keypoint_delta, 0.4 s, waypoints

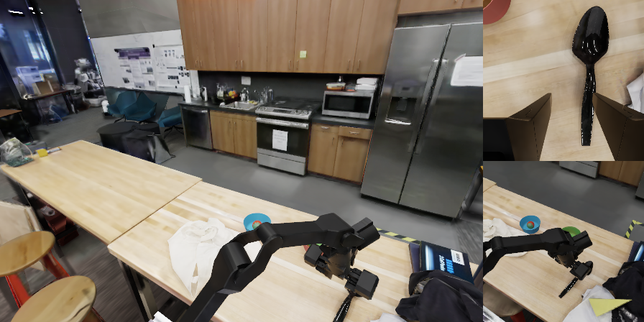R 253 632 463, 19 96 19, 73 -1 -68, 42. Camera 723, -2 44 90, 100 5 0

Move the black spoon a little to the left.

R524507471497500500503500493
